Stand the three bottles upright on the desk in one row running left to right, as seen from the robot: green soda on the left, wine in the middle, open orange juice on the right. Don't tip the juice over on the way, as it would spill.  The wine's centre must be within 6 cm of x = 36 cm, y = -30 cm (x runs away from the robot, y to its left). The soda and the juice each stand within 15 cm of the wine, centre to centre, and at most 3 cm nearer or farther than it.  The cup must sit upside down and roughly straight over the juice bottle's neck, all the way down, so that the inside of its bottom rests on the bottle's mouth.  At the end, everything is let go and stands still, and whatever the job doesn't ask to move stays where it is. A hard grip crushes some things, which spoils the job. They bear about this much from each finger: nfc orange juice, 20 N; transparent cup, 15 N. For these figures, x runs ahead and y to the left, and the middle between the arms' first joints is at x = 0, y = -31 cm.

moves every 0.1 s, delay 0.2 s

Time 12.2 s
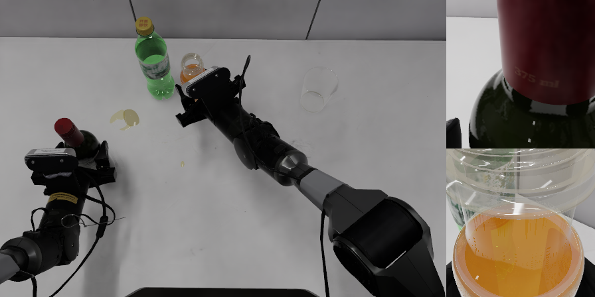C569 R485682355445538575581499559054 L434687323496544590600500504075

L502501500500500500492
L500501500500500500492
L500501500500499500492
L499501500499499500493
L499501500499499500494
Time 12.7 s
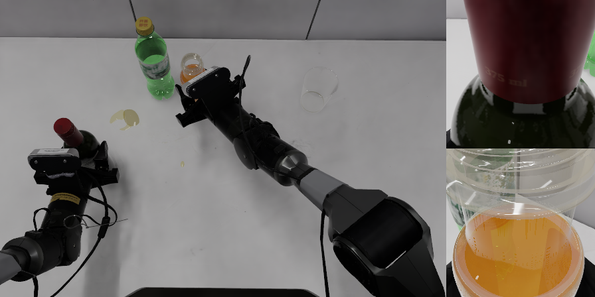C569 R485682355445538575581499559054 L436687323498544590600500502061

L499502500499499500495
L499501500499500500506
L499492500
L499482499
L500474499
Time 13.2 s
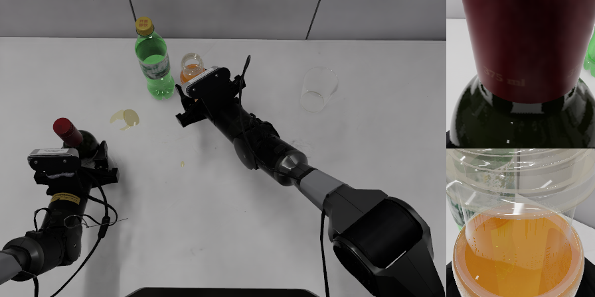C569 R485682355445538575581499559054 L436687323497544590600500503061

L500465502
L500466506506500500500
L500467510509500500500
L499466514512499500500
L500466515513500501500
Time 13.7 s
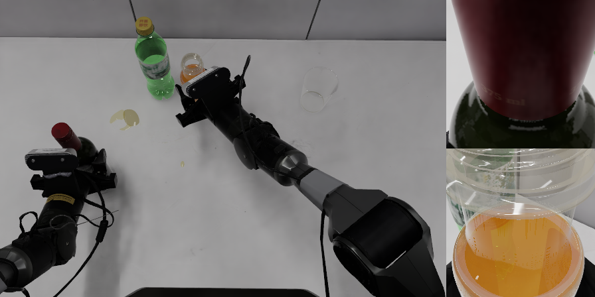C569 R485682355445538575581499559054 L436687319498554584600500503061

L500466515513500501500
L500466515513500501500
L499470514512500500500
L499477511509499500500
L500487506505500500500
